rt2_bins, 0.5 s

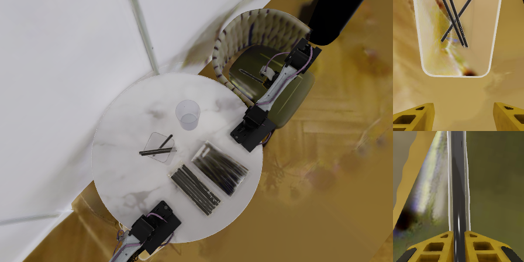R 113 -628 -163, 44 16 -88, 25 -97 -5, 8. L -27 498 -263, 1 -6 -100, -9 -99 6, 52. Camera -45 82 1112, 18 -17 -97, -70 -71 0

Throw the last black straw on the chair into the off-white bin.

0 141 181 206 143 106 140 244 168 134 214 109 124 80 115
